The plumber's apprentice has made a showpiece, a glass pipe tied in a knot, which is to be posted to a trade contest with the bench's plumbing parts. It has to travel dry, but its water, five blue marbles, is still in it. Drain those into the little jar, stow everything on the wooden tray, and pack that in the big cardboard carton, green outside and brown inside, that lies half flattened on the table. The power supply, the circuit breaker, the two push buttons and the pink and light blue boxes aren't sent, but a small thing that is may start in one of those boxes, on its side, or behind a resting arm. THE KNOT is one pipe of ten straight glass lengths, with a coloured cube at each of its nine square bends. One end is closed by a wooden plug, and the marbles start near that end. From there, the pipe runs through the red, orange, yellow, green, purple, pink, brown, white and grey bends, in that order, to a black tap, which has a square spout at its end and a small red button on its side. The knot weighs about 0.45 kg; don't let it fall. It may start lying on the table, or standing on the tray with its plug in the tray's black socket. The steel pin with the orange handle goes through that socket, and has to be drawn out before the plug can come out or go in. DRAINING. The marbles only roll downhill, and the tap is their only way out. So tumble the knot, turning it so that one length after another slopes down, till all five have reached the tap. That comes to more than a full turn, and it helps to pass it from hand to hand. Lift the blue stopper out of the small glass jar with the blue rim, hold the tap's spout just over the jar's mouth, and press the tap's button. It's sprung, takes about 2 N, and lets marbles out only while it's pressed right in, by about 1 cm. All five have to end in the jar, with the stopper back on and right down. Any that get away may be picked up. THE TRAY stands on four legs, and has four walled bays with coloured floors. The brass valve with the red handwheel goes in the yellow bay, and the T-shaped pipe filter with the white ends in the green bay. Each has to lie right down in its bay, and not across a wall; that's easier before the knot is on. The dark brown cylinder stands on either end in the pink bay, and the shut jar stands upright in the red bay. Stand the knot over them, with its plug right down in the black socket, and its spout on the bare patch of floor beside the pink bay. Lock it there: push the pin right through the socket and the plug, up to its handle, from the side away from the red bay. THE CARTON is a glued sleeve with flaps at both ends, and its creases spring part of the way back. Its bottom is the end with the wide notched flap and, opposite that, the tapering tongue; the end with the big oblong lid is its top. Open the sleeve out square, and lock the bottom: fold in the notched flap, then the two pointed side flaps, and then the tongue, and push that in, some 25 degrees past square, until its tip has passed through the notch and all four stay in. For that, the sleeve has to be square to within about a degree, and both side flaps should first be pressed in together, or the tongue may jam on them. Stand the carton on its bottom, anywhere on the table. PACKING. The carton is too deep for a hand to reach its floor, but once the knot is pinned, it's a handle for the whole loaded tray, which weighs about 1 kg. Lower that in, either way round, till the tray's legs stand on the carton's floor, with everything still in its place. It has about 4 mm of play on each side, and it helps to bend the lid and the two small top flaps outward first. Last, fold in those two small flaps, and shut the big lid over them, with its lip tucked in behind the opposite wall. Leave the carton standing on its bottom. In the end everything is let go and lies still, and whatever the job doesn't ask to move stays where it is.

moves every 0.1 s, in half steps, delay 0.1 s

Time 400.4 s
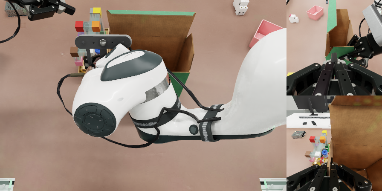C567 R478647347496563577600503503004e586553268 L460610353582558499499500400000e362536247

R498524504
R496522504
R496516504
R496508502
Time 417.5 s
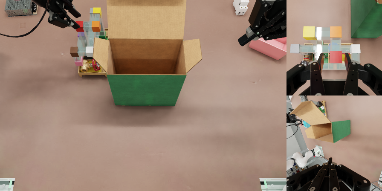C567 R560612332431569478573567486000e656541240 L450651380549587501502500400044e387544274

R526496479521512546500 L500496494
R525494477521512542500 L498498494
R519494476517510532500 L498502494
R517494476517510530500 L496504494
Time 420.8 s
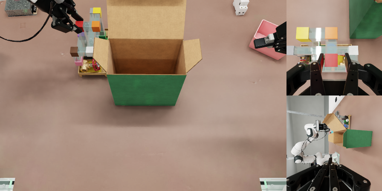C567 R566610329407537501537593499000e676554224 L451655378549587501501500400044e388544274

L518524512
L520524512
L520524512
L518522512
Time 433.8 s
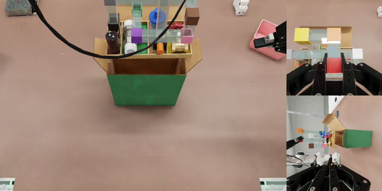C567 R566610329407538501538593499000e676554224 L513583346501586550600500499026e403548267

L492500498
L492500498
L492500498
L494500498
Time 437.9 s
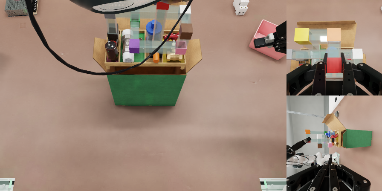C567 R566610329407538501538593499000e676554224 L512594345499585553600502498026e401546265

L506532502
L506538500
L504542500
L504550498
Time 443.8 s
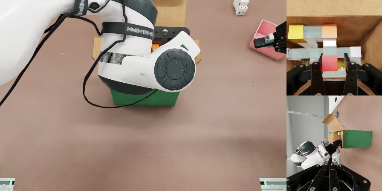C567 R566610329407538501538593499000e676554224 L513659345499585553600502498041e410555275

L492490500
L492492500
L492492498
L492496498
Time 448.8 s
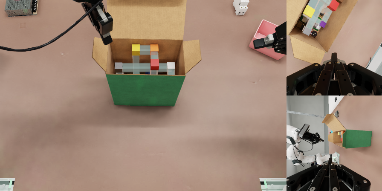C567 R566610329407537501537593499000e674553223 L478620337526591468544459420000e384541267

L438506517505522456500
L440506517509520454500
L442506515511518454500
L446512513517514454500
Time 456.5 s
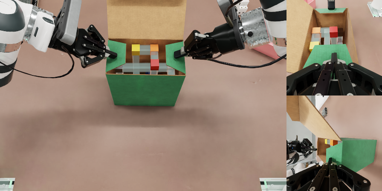C567 R527642344416555502555584500000e632538260 L482643341580561499497502400000e380538255

R566460523495502530500 L450464485499498524500
R564452521489504532500 L436456479501498524500
R558448519485504534500 L423454470499498526500
R540460513487502526500 L435466473500500522500
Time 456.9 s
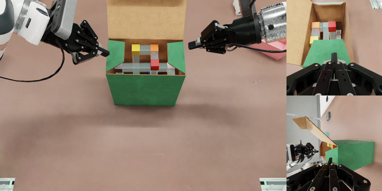C567 R537636349410543502543590495000e637538260 L475637339572570500497502400000e378537247

R526468521478504522500 L439466473498500520500
R513474524468504519500 L443472475498500518500
R501478532456506517500 L458482481498500514500
R497482548450510515500 L472490489498500510500
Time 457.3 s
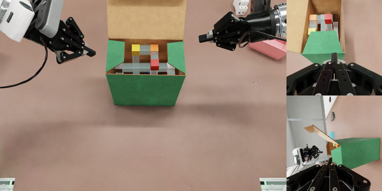C567 R542631350405532499531593482000e639538261 L467632336565576500498502400000e375537238

R493490560448510511500 L484498494498500506500
R487498566446510509500 L490502498496502504500
R487502568446510509526 L492504500
R487504568446510507526 L494502500
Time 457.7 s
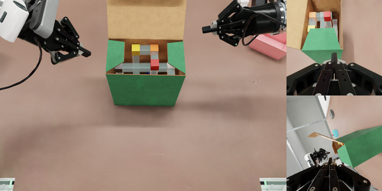C567 R543626355403523496522587457000e632539264 L466631335564577500498502400000e374537235

R487504568446510507525 L496500502
R489502568446510509514
R489498566446510509500 L504498504
R491498566446510511500e421532554 L506496504
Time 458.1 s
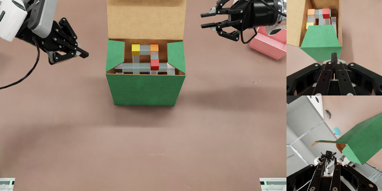C567 R542624361401516496515573434026e622541269 L464632335563577499497501400000e374537235

R491498564446510511500e431532553 L508496504
R489496564446508513500 L508496504
R489496562446508513500 L508498502
R487500558450508511500 L506502502
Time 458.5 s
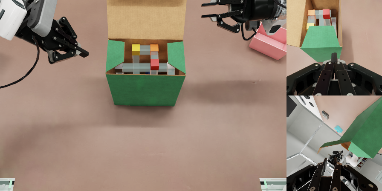C567 R543621367400508498506554416026e616543274 L465631335564577499497501400000e374537235

R485506550460506507500 L504504502
R485506544466504507500 L502504502
R485506540470504507500 L502504504
R487504540472504507500 L502504504
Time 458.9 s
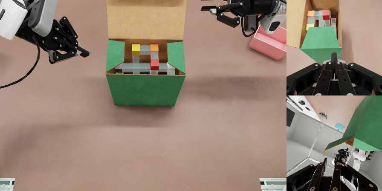C567 R542620371400505500502538407026e613545276 L465631335564577499497501400000e374537235

R489506536476502507500 L502502502
R489506536476502507500
R489508538474504507500
R487510534478502506500
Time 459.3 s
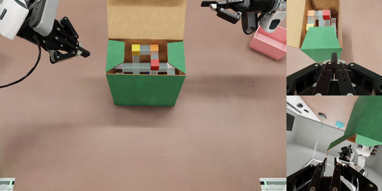C567 R542618374400501502498527404026e612545277 L465631335564577498497500400000e374537236

R487512528486500504500
R487514524492500502500
R488514522
R488514522
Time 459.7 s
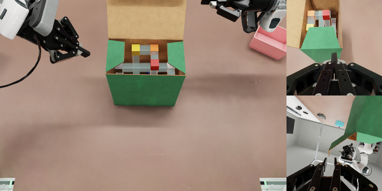C567 R542618375400501502498522403026e611546278 L465631335564577498497501400000e374537236

R488514522
R490518518
R492520512
R496518508
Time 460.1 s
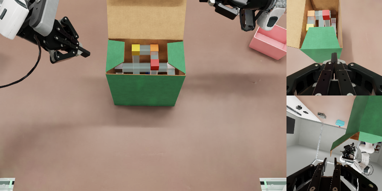C567 R541619377400500503497521402026e609547280 L465631335564577498497501400000e374537236

R498510504
R502500500
R504492498
R504490496
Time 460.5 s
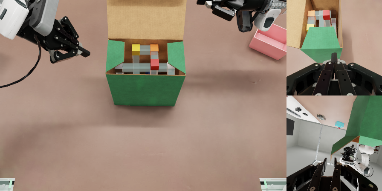C567 R540621378400501502498520402026e607549282 L465631335564577499497501400000e374537236

R504490496
R502492494
R502492494
R502492494
R502492494
R502496494
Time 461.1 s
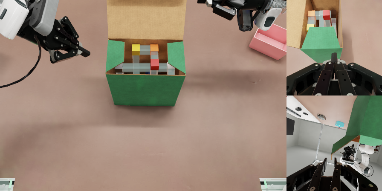C567 R541620378400500502498521402026e607548281 L465631335564577499497501400000e374537236

R502500494
R502504494
R500506496
R500504496
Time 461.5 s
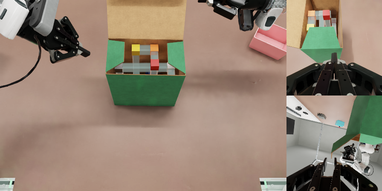C567 R541620378400499503497520402026e608548281 L465631335564577499497501400000e374537236

hold
hold
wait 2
R498504500
R498504498
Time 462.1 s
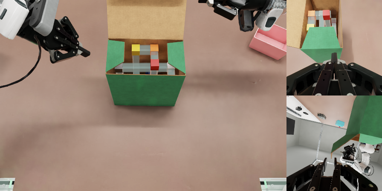C567 R541620378400500503497520402026e608548281 L465631335564577499497501400000e374537236

R498502498
hold
hold
hold
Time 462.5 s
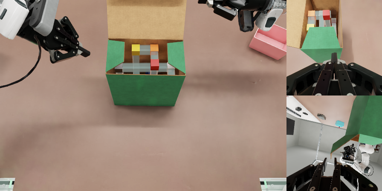C567 R541620377400500503497520402026e608548281 L465631335564577499497501400000e374537236

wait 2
R484500502
R468498503
R454498505
R450496509
R452494513
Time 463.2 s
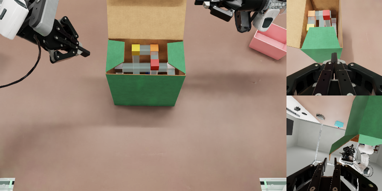C567 R537621376400502501499521402026e607548280 L465631335564577499497501400000e374537236

R460492517
R472494519
R476494519496504504500
R478496520496504504500
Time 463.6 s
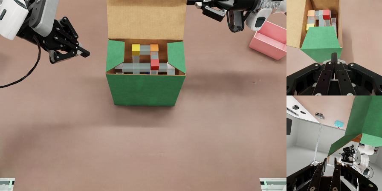C567 R532620376400502501500522402026e606548279 L465631335564577499497501400000e374537236

R474496519496504504500
R476498519496504504500
R476498519
R476500519
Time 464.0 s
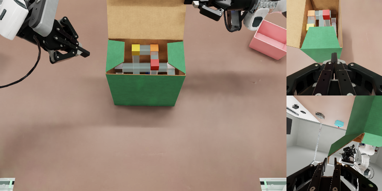C567 R530619376400501501499522402026e606548279 L465631335564577499497501400000e374537236

R482500520
R484500520
R488502520
R490502520
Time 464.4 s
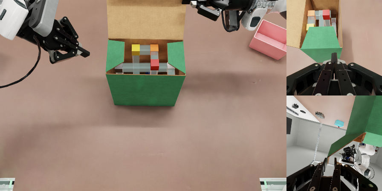C567 R529619376400501501499522402026e606548279 L465631335564577499497501400000e374537236

R490502520
R490502520
R490504516496502502474
R492508514498500500474
R496510510498500498474
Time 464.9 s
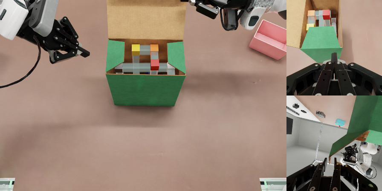C567 R528618378400500503497520402011e605548279 L465631335564577499497501400000e374537236

R500508506500498498489
R502506502
R502504500
R502502498
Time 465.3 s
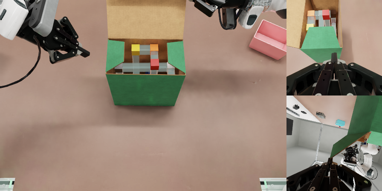C567 R528619379400500503497520402003e604549280 L465631335564577499497501400000e374537236

R502502498
R502502496
R502500496
R502500496
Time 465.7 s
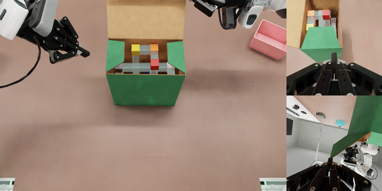C567 R528619379400500503498520402003e604549280 L465631335564577499497501400000e374537236

R502500496
R502500496
R502500496
R502500496
R502500496
R502500496
R502500496
R502500496
R502500496
R502500496
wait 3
R502496490512502500496
R502492482524502501496
R501486470538502501496
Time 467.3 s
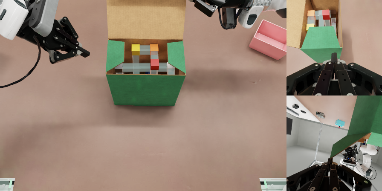C567 R528619379400501502499524403003e604549280 L465631335564577499497501400000e374537236

R501480460546502501496
R501476450550502501496
R501476446552504499496
R501478444554506499496
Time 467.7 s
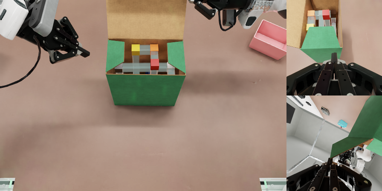C567 R528617374400500500500548412003e607547278 L465631335564577499497501400000e374537236

R501482444554506499496
R499484444554506499496
R499488444554506499496
R499492446554506499496
